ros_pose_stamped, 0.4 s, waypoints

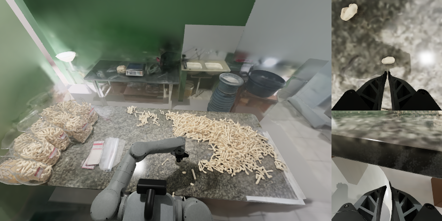R 133 -210 -78, 79 21 -57, 26 -97 0, 10. L 389 -169 21, -3 -8 -100, 15 98 -8, 7. Camera -51 -59 1112, 68 3 -73, 6 -100 1
right_pose: {position: {x: 0.1326, y: -0.2104, z: -0.0776}, orientation: {x: -0.880, y: -0.115, z: -0.458, w: 0.060}}
right_gripper: {position: 0.0105}
left_pose: {position: {x: 0.3890, y: -0.1687, z: 0.0207}, orientation: {x: -0.077, y: -0.996, z: 0.041, w: 0.014}}
left_gripper: {position: 0.0074}

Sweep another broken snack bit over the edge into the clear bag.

right_pose: {position: {x: 0.1334, y: -0.1805, z: -0.0767}, orientation: {x: -0.879, y: -0.113, z: -0.458, w: 0.062}}
right_gripper: {position: 0.0000}
left_pose: {position: {x: 0.3636, y: -0.1651, z: 0.0143}, orientation: {x: -0.093, y: -0.994, z: 0.032, w: 0.056}}
left_gripper: {position: 0.0066}
